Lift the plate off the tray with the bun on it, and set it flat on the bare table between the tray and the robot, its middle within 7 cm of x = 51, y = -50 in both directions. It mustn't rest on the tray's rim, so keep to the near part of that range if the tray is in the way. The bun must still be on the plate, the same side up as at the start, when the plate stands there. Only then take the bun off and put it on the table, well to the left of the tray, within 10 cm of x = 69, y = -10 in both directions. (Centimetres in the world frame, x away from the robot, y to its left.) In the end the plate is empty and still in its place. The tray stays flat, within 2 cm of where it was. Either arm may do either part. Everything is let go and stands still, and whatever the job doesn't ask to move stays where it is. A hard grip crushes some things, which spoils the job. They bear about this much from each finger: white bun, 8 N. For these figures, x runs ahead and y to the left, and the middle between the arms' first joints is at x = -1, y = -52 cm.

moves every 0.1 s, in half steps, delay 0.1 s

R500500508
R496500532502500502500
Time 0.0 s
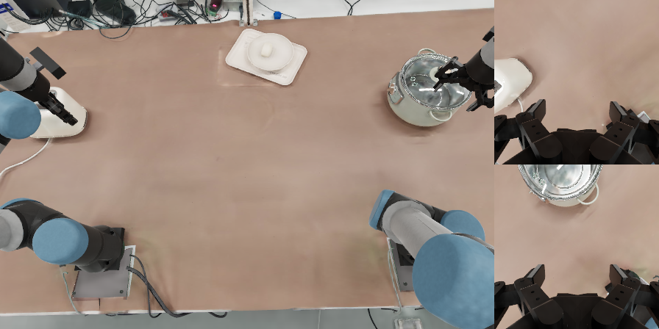C568 R627671361500600502575502434085 L366674359499600502575502434085

R490500570506498502500
R482504610508498504500
R470510644510496506500
R452522672512496508500
R430538692512494510500
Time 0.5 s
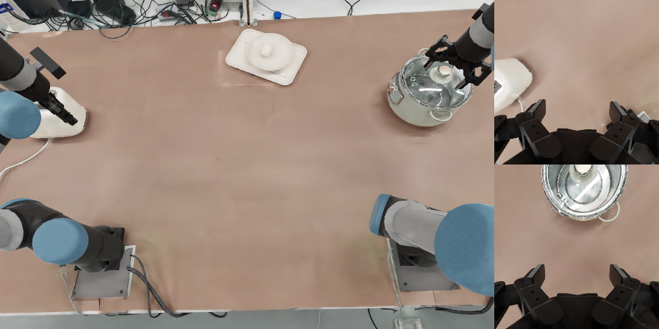C568 R623671382497600508576507435085 L366674359499600502575502434085

R404558706512494512500
R380578710512492514500
R354600706512492516500
R332618692510492518500
R312636670508492518500
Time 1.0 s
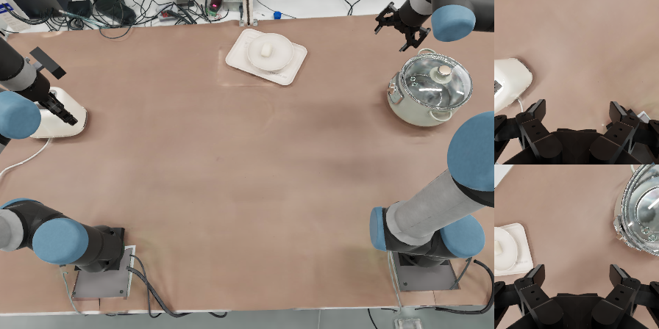C568 R599687428486597518578522441085 L366674359499600502575502434085

R302648644508492518500
R302654614506492516500
R310652584504492516500
R328642556502492514500
R354624534502494514500
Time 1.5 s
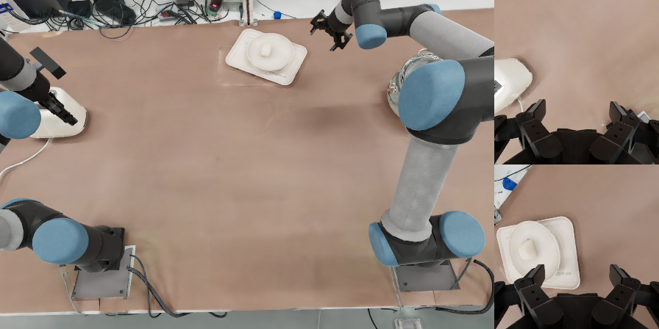C568 R556718457472594522578535448085 L366674359499600502575502434085

R390598518500496510500
R432562506498498506500
R470530500
R492512498
R498506498
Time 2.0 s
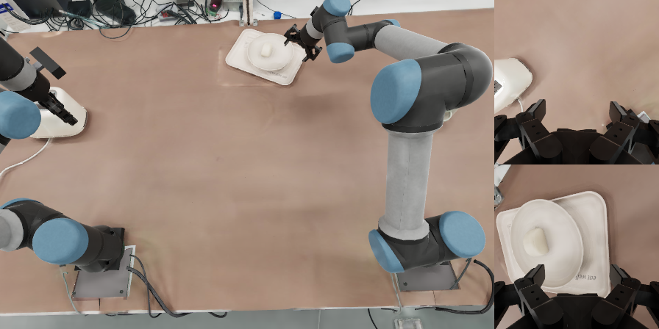C568 R537734461467592522577540450085 L366674359499600502575502434085

R498506498
R500506498
R500506496
R500506498
R500504498
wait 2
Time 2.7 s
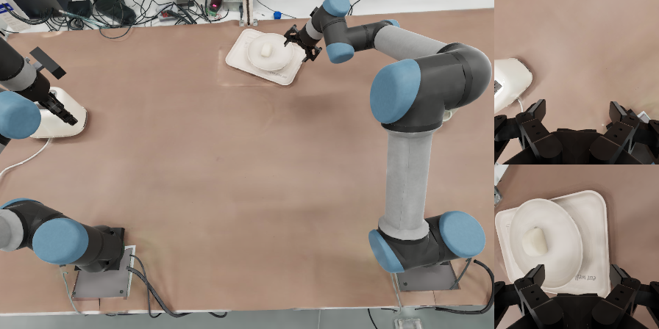C568 R537734461467592521577540450085 L366674359499600502575502434085

hold
R500512502500500500460
R500522506500500500460
R500522506502500500460
R502520506502500500460
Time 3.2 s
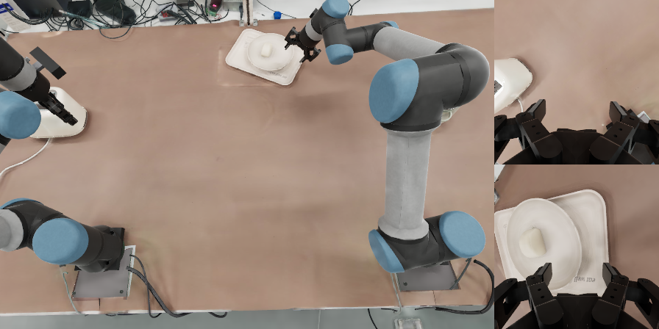C568 R537737461467592521577540450059 L366674359499600502575502434085

R502520506502500500470
R502522508500500500481
R500520508500500500495
R500518508
R500516508
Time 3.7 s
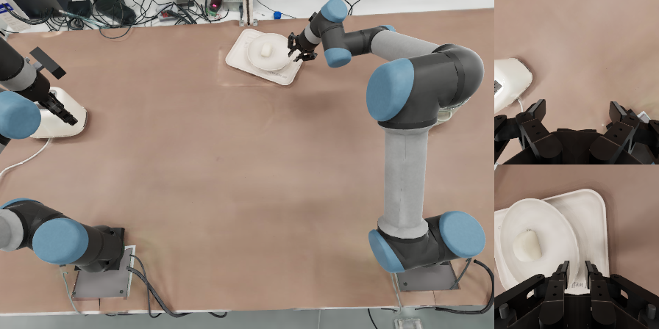C568 R537741462466592521577540450022 L366674359499600502575502434085

R500514508
R500508506
R498508506
R498506506
R496510506
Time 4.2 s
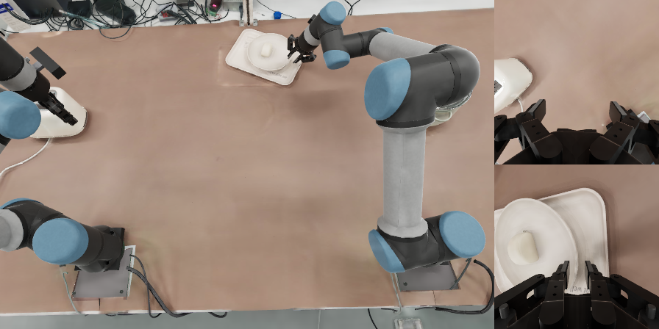C568 R537744463466592521577540450022 L366674359499600502575502434085

R498508506
R496508506
R498506506
R498506506
R498504506
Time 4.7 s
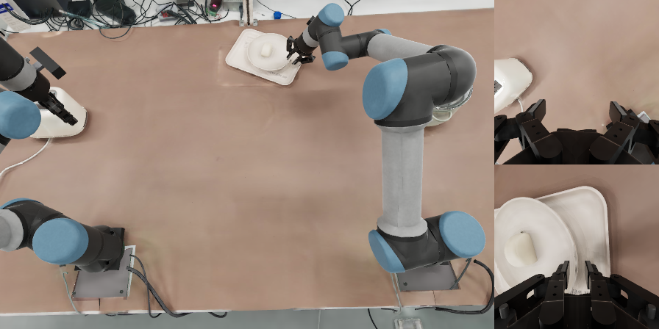C568 R536746463466592521577540450022 L366674359499600502575502434085

R498502504
R498502504
R498504504
R498506504
R498504504
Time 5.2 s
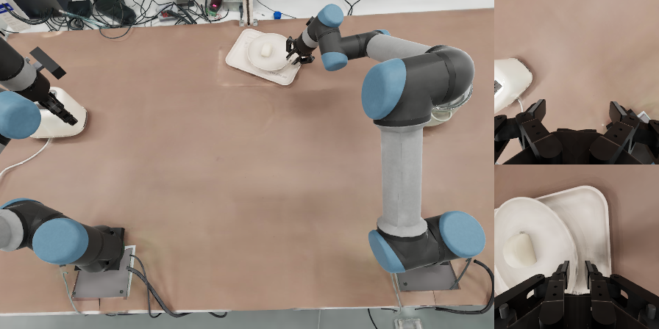C568 R536747463466592521577540450022 L366674359499600502575502434085

R498504504
R498504504
R498504506
R498504506
R498504506
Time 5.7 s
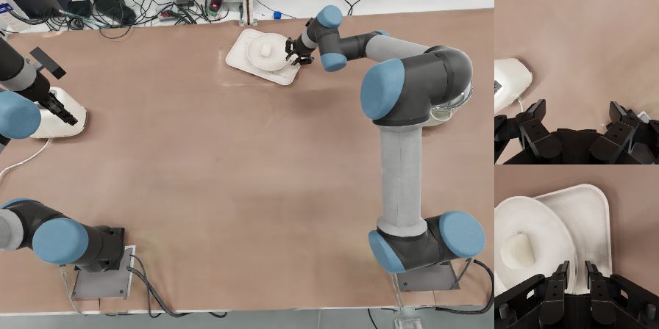C568 R535748464466592521577540450022 L366674359499600502575502434085

R498504504
hold
hold
hold
hold
hold
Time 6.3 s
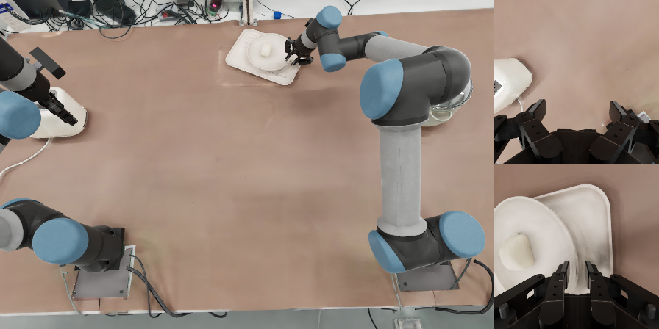C568 R535749464466592521577540450022 L366674359499600502575502434085

hold
R500500500500500500478
R500500500500500500478
R500500500500500500480
hold
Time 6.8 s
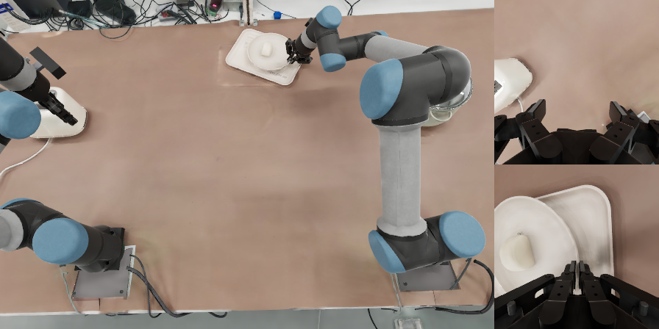C568 R535749464466592522577540450004 L366674359499600502575502434085

hold
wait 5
R500486500
R500474500
R500462500
R500456500
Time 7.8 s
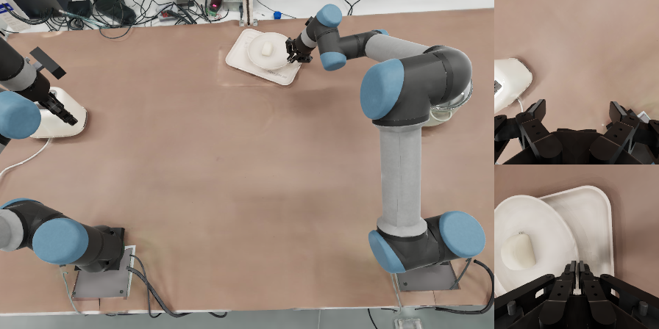C568 R535747464467592521577540450004 L366674359499600502575502434085

R500452502
R500450502
R500462504
R500474502
R498486504
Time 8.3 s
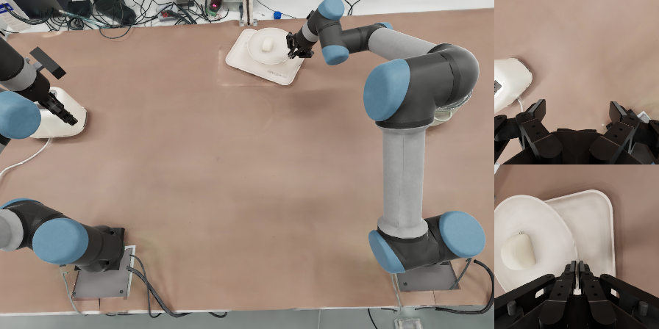C568 R535740464467592521577539449004 L366674359499600502575502434085

R500486502
R500488502
R500490502
R500492502
R500494502
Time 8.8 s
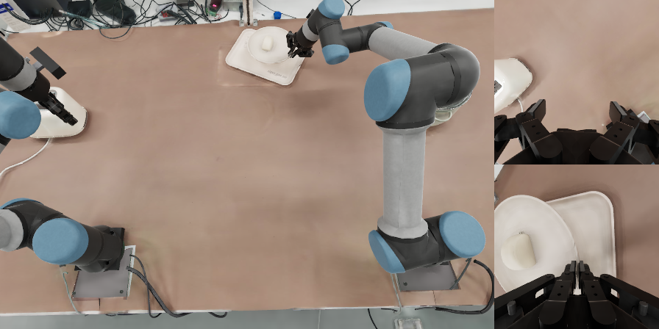C568 R535739464467592521577540450004 L366674359499600502575502434085

hold
hold
hold
R488502484
R454508444500506498496
R414516384498512498496
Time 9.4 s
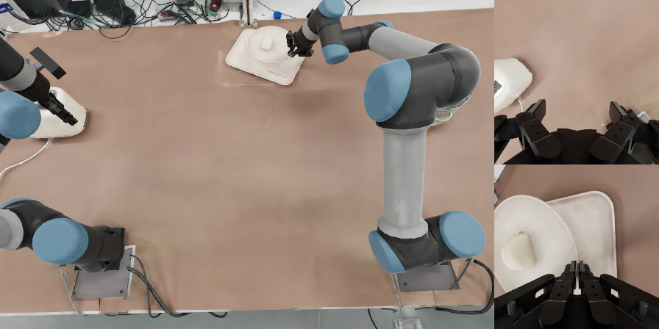C568 R534739463467592522577540450004 L366674359499600502575502434085

R382522326498518496496
R374524282498522498496
R384522256500524498496
R408518252500524502496
R438514270502522502496
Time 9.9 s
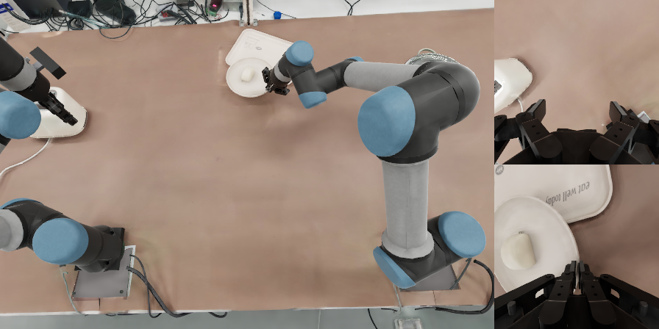C568 R510744420472592525569538438004 L366674359499600502575502434085

R462510314502518504496
R482506378502512502496
R492502444500506502496
R498500486
hold
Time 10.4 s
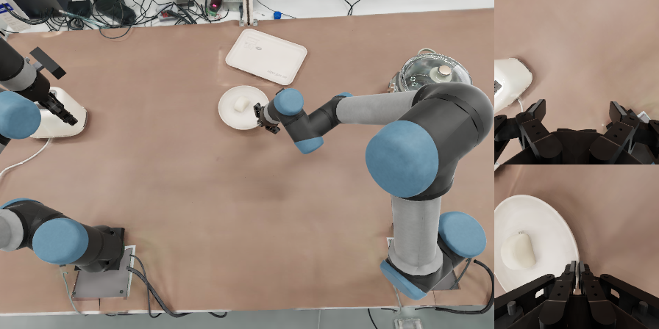C568 R503745389473592529561540432004 L366674359499600502575502434085

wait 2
R500506498
R500508498
R500512498
R502512498
R502514498
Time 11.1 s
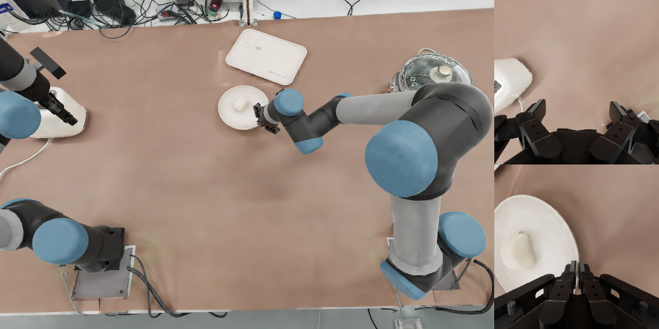C568 R503746389472592529561540432004 L366674359499600502575502434085

R502514496
R502516496
R502514496
R502514498
R502512498500500498496
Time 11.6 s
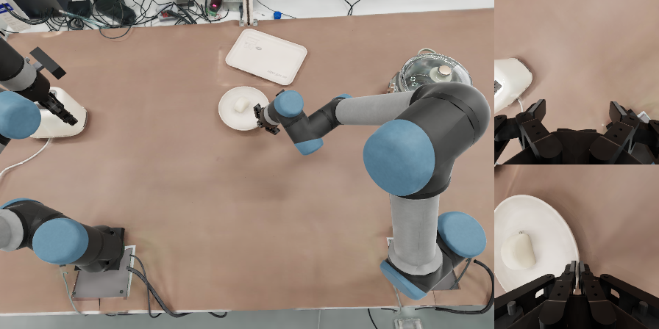C568 R503747389472591530561540432004 L366674359499600502575502434085

R502514498
R500514498
R500516496
R500514496
R502512498
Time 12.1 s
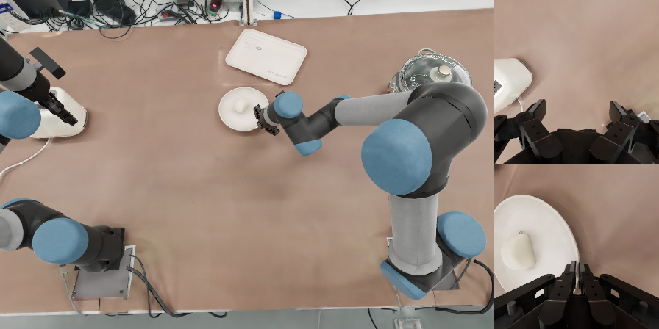C568 R503748389473591530561540432004 L366674359499600502575502434085

R502514498
R502514498
R500512496
R502510496
R502510496
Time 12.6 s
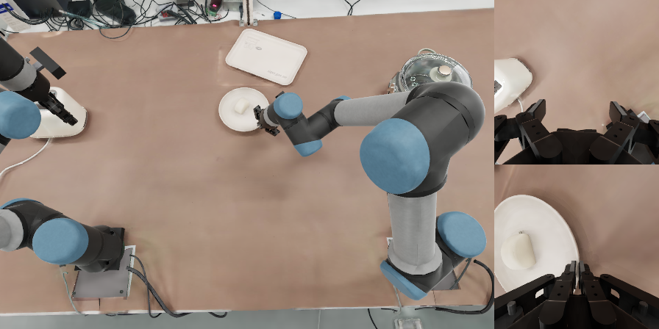C568 R503749389473591530561540432004 L366674359499600502575502434085

R502510498
R502508498
R502506498
R502504498
R500504498
R502506498500500498518
R502504498500500498518
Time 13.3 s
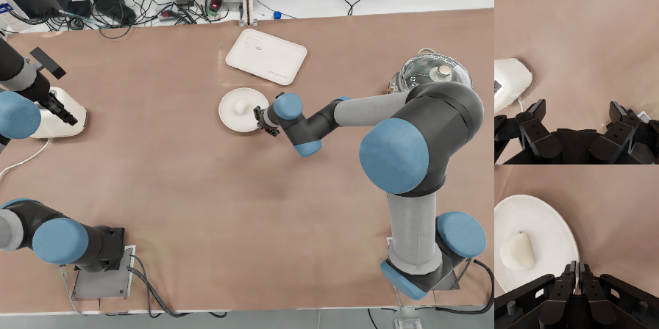C568 R503749389473592530561540432004 L366674359499600502575502434085

R502504498500500498518
R500502498498500500506
hold
hold
hold
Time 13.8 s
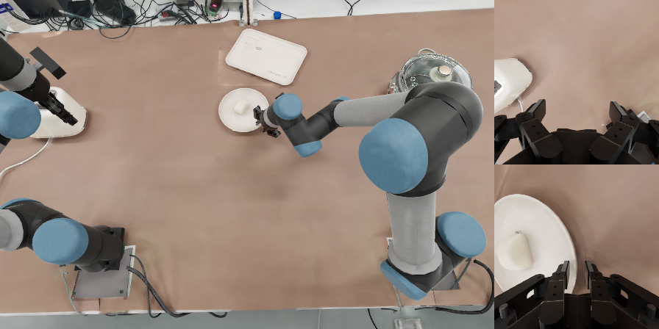C568 R503750389474592529561539432022 L366674359499600502575502434085

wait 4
R504480496
R510460490
R522432480
R530418474
R544406470
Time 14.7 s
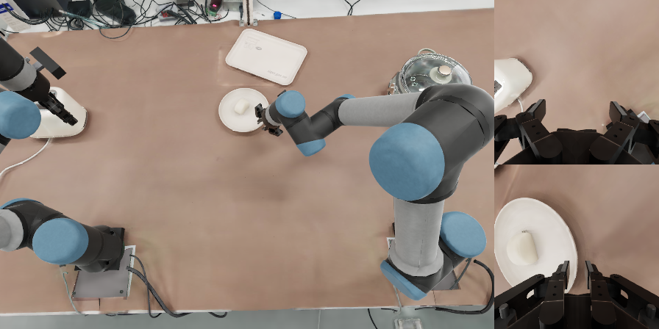C568 R505743386474592529561539431022 L366674359499600502575502434085

R554406470
R568410472
R576414474
R580418476
R580420476
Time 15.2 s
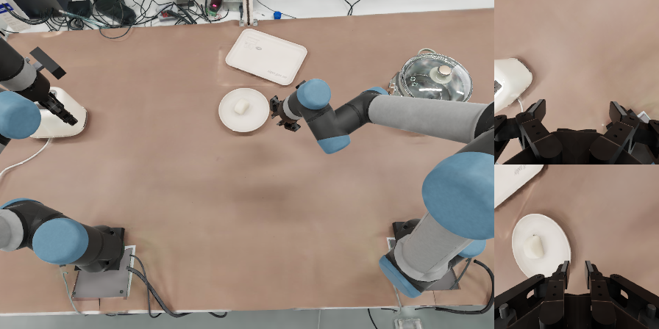C568 R519723380474592529561539431022 L366674359499600502575502434085

R570430478
R562438480
R536464488
R518484492
hold
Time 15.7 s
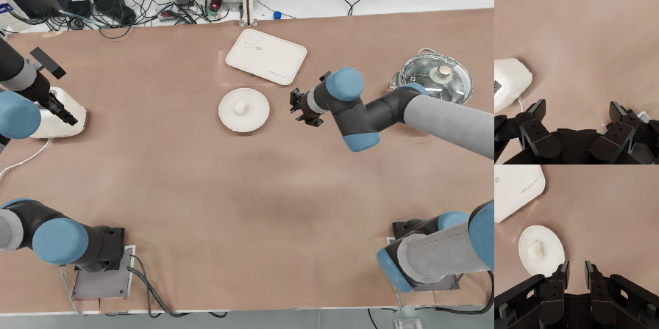C568 R531710377473592529561540431022 L366674359499600502575502434085

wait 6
L506500508
L524500528
L552502558500496500500
L584504588
L616514614500494500500
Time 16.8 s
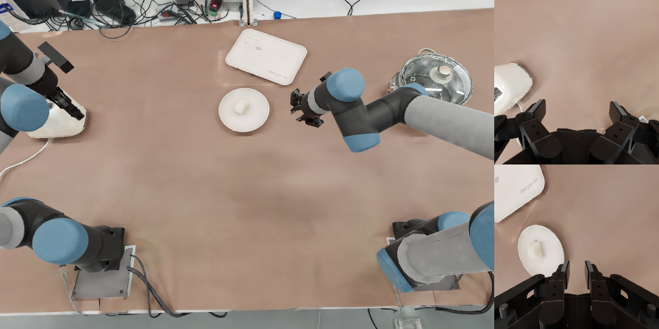C568 R532710376473592529561540432022 L372674365499600502576502435085

L646526630500494498500
L674546638500490498500
L698566638498490498500
L718590630498490500500
L732612616498492500500
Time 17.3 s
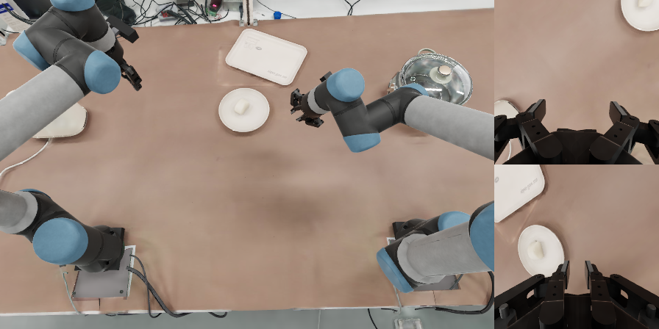C568 R532710376473592529561540432022 L407684394500600501580501440085

L740632596500492500500
L736646574500492500500
L724654550500490500500
L702656530498492500500
L676648512498492500500
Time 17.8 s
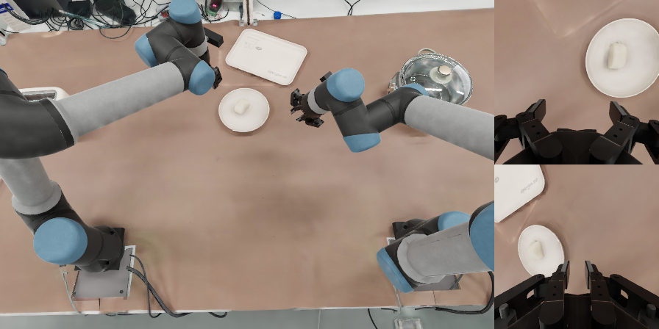C568 R532710376473592529561540432022 L459715412500600500584500445085

L644628502
L608600494500496500500
L568564496
L530528496
L510506500
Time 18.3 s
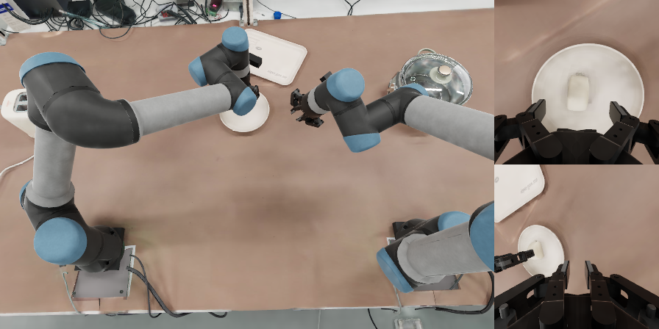C568 R532710376473592529561540432022 L485738412500600500585500448085

hold
hold
hold
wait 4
L498510500500500500473
L498520500500502500473
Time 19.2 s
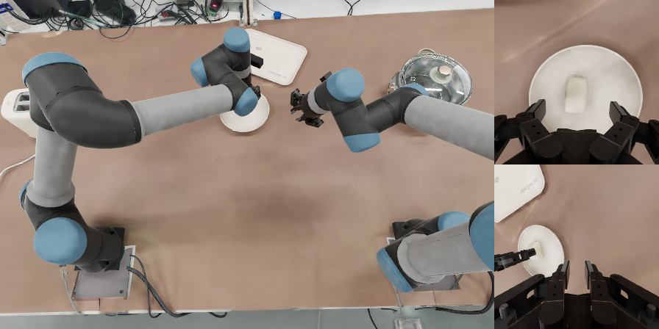C568 R532710376473592529561540432022 L486739412500600500585500448084

L496524498500504500474
L496522498500504500490
L494522498
L496522500
L494520498500502500500
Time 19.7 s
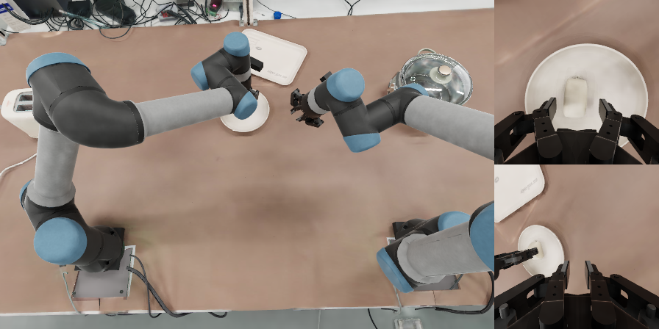C568 R532710376473592529561540432022 L485743412500600500584500446057

L496514498
L494512498
L496512500
L496514500
L496514500500502502500
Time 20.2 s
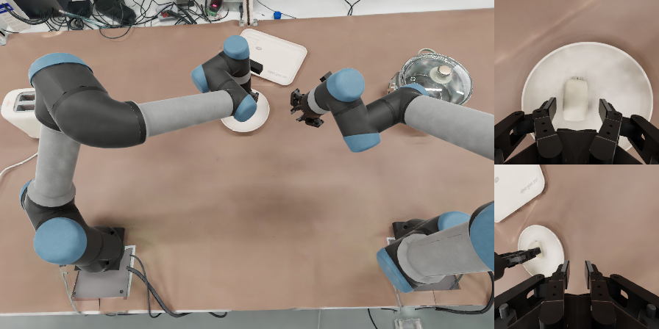C568 R532710376473592529561540432022 L485746412500600500584500446057

L496512500
L496512500
L496510500
L498508500
L496508500
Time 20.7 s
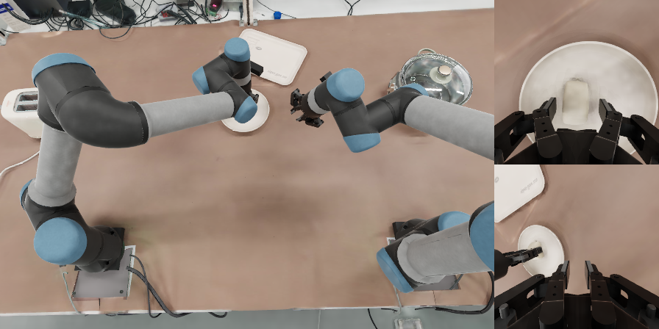C568 R532710376473592529561540432022 L485748412500600500584500445057

L496508500
L496508500
L496508500
L496510498
L496510498
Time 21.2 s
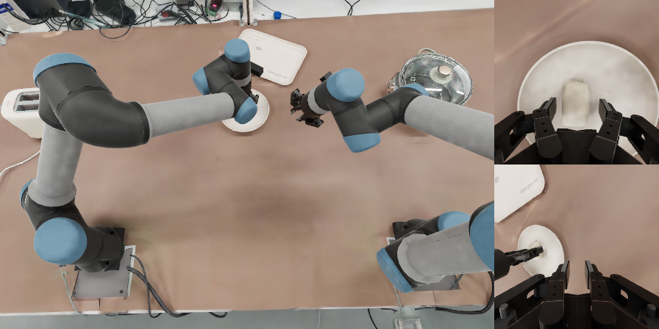C568 R532710376473592529561540432022 L485749412500600500584500445057

L496510498
L496510500
L496510500
L496510500
L496508500
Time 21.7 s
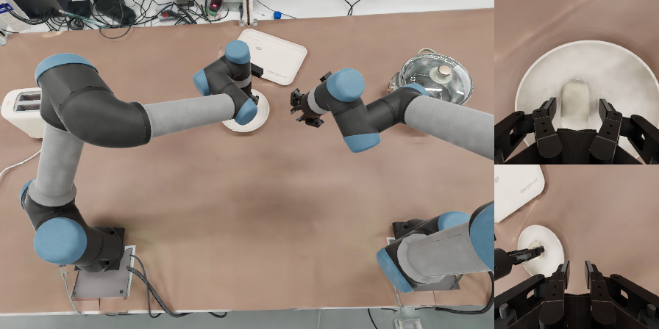C568 R532710376473592529561540432022 L485750412500600500584500445057

L496506500
L496504498
L496504498
L496502500
hold
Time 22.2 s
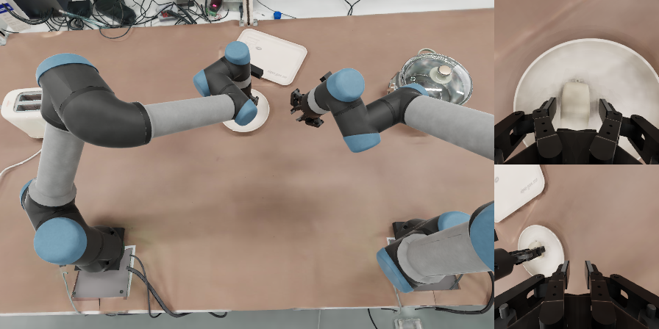C568 R532710376473592529561540432022 L485751412500600500584500445057

hold
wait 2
L500500500500500500473
L500500500500500500473
L500500500500500500474
L500500500500500500490
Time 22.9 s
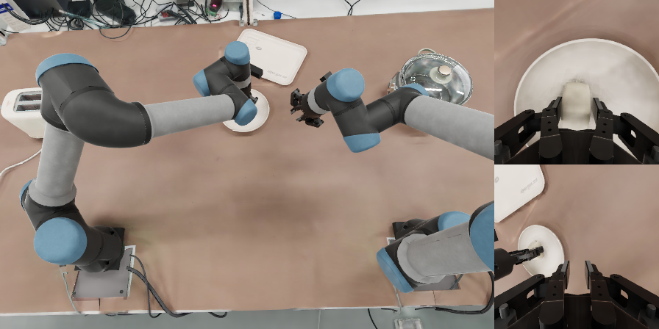C568 R532710376473592529561540432022 L485751412500600500584501445035

hold
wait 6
L500474500
L500450500
L500428500
L502426502
